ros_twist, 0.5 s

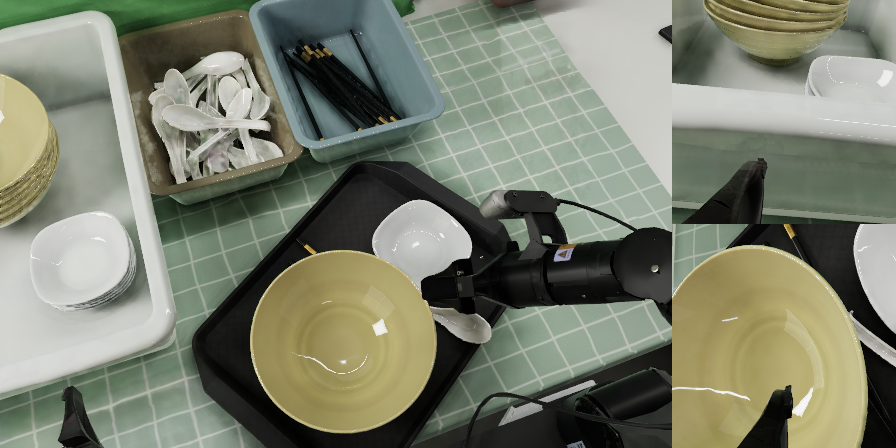R 182 -182 140, 39 51 -77, 5 -84 -53, 85. L 182 299 148, 97 1 -25, 3 -100 8, 100. Camera 7 21 749, 43 -14 -89, -31 -95 0

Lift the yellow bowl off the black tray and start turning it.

right_twist: {linear: {x: 0.004, y: 0.020, z: -0.041}, angular: {x: -0.01, y: 0.00, z: 0.01}}
right_gripper: {position: 0.032}
left_twist: {linear: {x: 0.000, y: 0.000, z: 0.000}, angular: {x: 0.00, y: 0.00, z: 0.00}}
left_gripper: {position: 0.100}
